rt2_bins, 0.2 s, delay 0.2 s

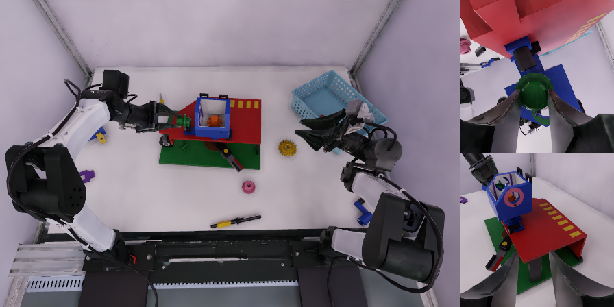R 299 -224 251, 50 85 13, 86 -51 1, 33. L 372 142 179, 24 -69 -68, 92 -6 38, 26. Camera -89 -10 837, 47 -2 -88, -2 -100 1

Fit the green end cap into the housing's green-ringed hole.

0 128 128 128 128 128 128 158 128 128 130 127 127 128 255
